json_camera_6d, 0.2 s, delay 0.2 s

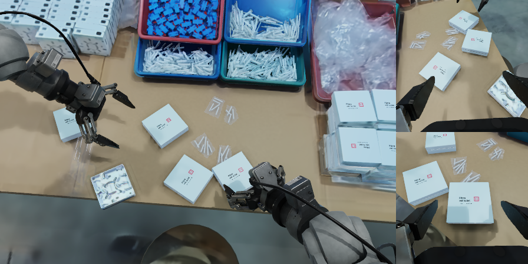R 102 102 827, -37 -23 90, 85 -47 23, 98. L -162 -9 818, 68 47 56, -26 87 -42, 100. Camera 852, 0 -43 -90
{"right": {"position": [0.102, 0.102, 0.827], "rotation": [-0.369, -0.851, -0.374, 0.852, -0.471, 0.231], "gripper": 0.098}, "left": {"position": [-0.162, -0.009, 0.818], "rotation": [0.683, -0.143, -0.716, -0.257, 0.870, -0.420], "gripper": 0.100}}

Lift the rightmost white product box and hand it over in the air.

{"right": {"position": [0.111, 0.106, 0.824], "rotation": [-0.367, -0.852, -0.374, 0.854, -0.468, 0.228], "gripper": 0.100}, "left": {"position": [-0.157, -0.010, 0.814], "rotation": [0.678, -0.128, -0.724, -0.282, 0.864, -0.417], "gripper": 0.100}}
